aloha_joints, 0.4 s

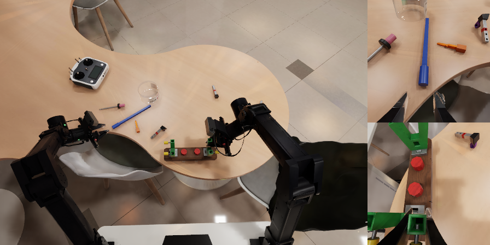R joints 12 116 94 -65 -46 -70, 366 -102 109, -16 72 -68, 97 -2 -24, 16. L joints 23 127 88 -29 58 67, 483 361 34, 49 -69 -53, -81 -58 1, 33. Camera 48 6 877, 48 -1 -88, -3 -100 -1
[0.400, 2.223, 1.535, -0.510, 1.007, 1.177, 0.38, 0.205, 2.022, 1.633, -1.126, -0.811, -1.224, 0.18]

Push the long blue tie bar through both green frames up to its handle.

[0.400, 2.226, 1.537, -0.513, 1.029, 1.187, 0.39, 0.205, 2.022, 1.633, -1.126, -0.811, -1.224, 0.01]
